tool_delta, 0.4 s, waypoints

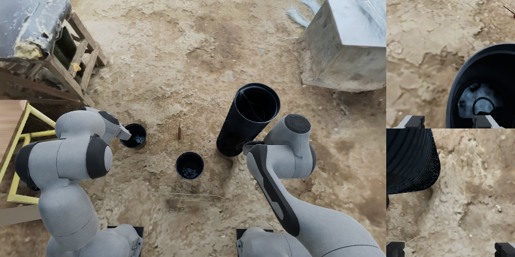R 276 784 250, 0 100 0, 100 0 -1, 78. L -403 1019 481, 34 92 18, 70 -12 -70, 42. Camera 1104, -2 91 42, 100 2 0

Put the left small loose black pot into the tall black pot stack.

R500500500500500500501 L504496507500502500499
